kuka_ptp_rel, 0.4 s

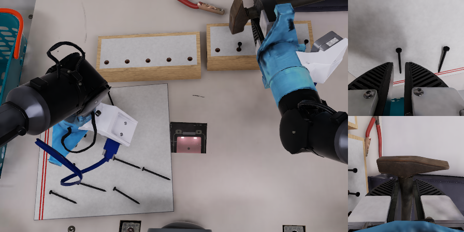R joints 38 98 -37 35 -49 73, 414 -86 147, 96 20 -20, 21 0 98, 20. L joints -30 92 -48 23 59 63, 243 247 29, 8 34 -94, -97 26 1, 14. Camera 1 -1 708, 37 8 -93, 4 -100 -7

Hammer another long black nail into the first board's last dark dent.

R: PTP_REL {A1 0.00, A2 0.00, A3 0.00, A4 0.00, A5 -0.05, A6 0.00}
R: GRIP(0.0)
L: PTP_REL {A1 0.04, A2 0.81, A3 0.86, A4 0.54, A5 -1.60, A6 -0.94}
L: GRIP(11.8)
